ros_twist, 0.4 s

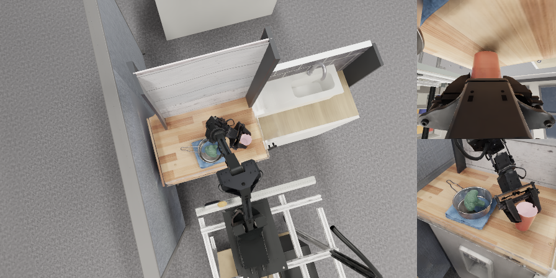R 275 -70 48, -43 -66 -62, 85 -53 -3, 42. Camera 164 95 988, 15 -4 -99, -23 -97 0

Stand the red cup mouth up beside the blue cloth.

twist: {linear: {x: 0.002, y: 0.000, z: -0.019}, angular: {x: 0.00, y: 0.00, z: 0.00}}
gripper: {position: 0.026}
